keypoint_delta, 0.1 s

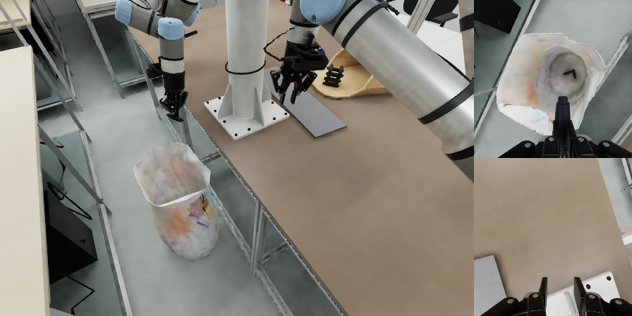R 149 438 620, -9 99 -8, -98 -10 -17, 33. L -247 579 724, -15 97 -19, 48 24 85, 12. Camera 634, -1 75 66, 100 2 0

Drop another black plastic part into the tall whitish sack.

R500500500496500499505500500 L438508445495497484509502502
